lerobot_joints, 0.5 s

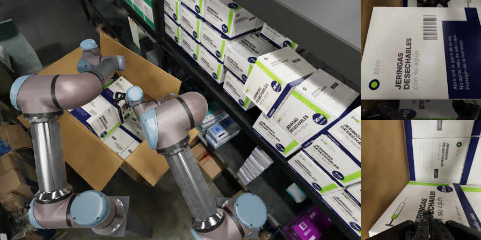R joints 121 -37 85 -171 -88 -20, 631 276 -44, 44 31 -84, -76 63 -17, 1. L joints 92 -41 71 -114 -96 -49, 727 405 -24, -9 -11 -99, -79 61 1, 88. Camera -114 -37 990, 52 1 -85, 1 -100 0
{"right_j1.pos": 121.4, "right_j2.pos": -36.7, "right_j3.pos": 85.4, "right_j4.pos": -170.6, "right_j5.pos": -88.2, "right_j6.pos": -20.3, "right_grip.pos": 1, "left_j1.pos": 91.8, "left_j2.pos": -41.1, "left_j3.pos": 71.3, "left_j4.pos": -114.3, "left_j5.pos": -96.3, "left_j6.pos": -49.4, "left_grip.pos": 100}

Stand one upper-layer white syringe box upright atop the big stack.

{"right_j1.pos": 121.5, "right_j2.pos": -38.7, "right_j3.pos": 84.8, "right_j4.pos": -167.5, "right_j5.pos": -88.2, "right_j6.pos": -20.2, "right_grip.pos": 0, "left_j1.pos": 91.6, "left_j2.pos": -42.3, "left_j3.pos": 70.6, "left_j4.pos": -111.4, "left_j5.pos": -97.3, "left_j6.pos": -49.5, "left_grip.pos": 100}
